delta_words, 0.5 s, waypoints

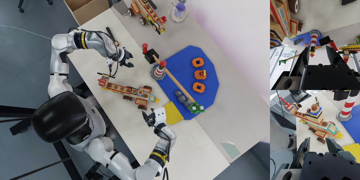R 59 753 37, -45 59 67, 89 31 32, 43. L -20 720 278, 57 82 0, -13 9 99, 43. Camera 900, 0 98 19, 100 0 0

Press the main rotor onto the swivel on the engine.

R right 0 tipaway 0 open 1 L left 90 down 66 away 128 tipaway 2 ccw 16 tipleft 2 open 1
